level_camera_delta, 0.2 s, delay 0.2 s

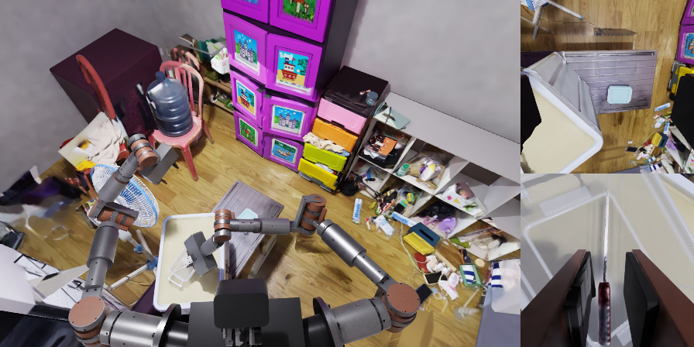R -283 1150 327, -55 83 -7, -46 -24 85, 17. L -377 996 647, 6 98 20, 53 -20 82, 71. Camera 1548, 0 84 54, 100 0 0

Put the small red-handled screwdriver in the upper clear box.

R502468501500500500524 L500500500500500500501
